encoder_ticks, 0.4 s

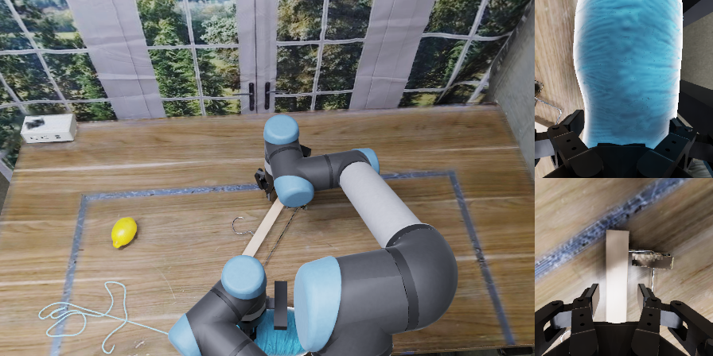R joints -173 -49 79 -120 -90 39, 696 -34 46, 0 -1 -100, -53 -85 1, 44. L joints -227 -89 134 -135 -90 49, 358 62 70, -1 0 -100, -100 10 1, 85. Camera 42 46 1131, 55 -4 -83, -7 -100 0
77,1492,2949,680,1021,2488,44,-536,1036,3578,507,1021,2601,85

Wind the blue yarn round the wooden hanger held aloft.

79,1496,2950,675,1020,2490,44,-536,1045,3584,494,1021,2600,85
